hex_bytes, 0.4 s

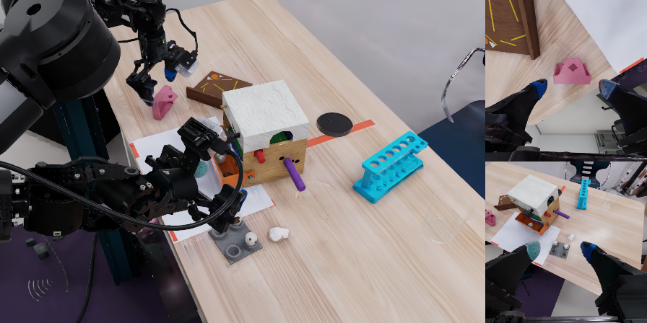R -28 553 479, 53 58 62, 76 0 -65, 69. L -189 709 889, 1 100 -1, -38 0 -92, 89. Camera 771, 0 73 69, 100 0 0

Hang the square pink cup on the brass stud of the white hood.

80080080080080080040E7E57EF8CD8048078000D2
